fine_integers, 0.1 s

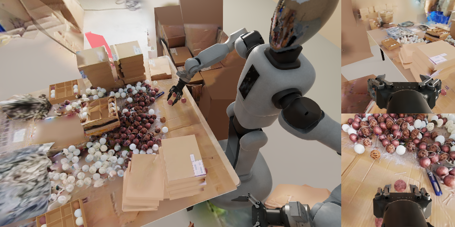R 374 -356 20, 55 27 -79, 43 -90 0, 56. L 297 462 334, 75 -29 -59, -37 -93 -2, 102. Camera 528 584 1138, -10 -60 -80, -99 17 -1
37392,-35601,2047,-27698,-6249,-9483,5622,29732,46159,33360,26198,-5191,13321,10180

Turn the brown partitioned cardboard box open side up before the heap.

37374,-35492,3195,-27690,-6242,-9478,5632,29732,46159,33360,26198,-5191,13321,10180
